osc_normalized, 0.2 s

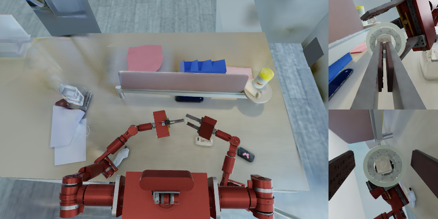R 428 -129 148, 48 87 -14, -26 -2 -97, 68. L 423 -92 142, 21 -98 -2, -96 -20 -21, 3. Camera 16 3 1213, 41 1 -91, 2 -100 -1

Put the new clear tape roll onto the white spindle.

[0.006, -0.091, 0.009, -0.075, 0.005, 0.014, -0.43, 0.000, 0.000, 0.000, 0.000, 0.000, 0.000, 1.00]
